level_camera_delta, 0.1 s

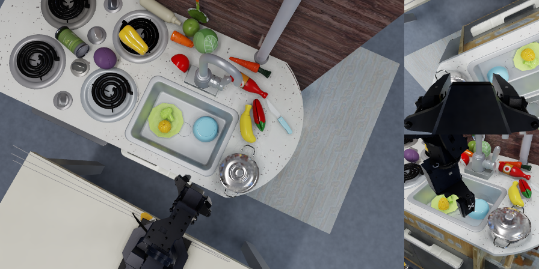R -13 700 -50, 8 99 14, -66 -5 75, 56. Camera 905, 0 99 10, 100 0 0

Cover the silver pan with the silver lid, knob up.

R489496498500498498501
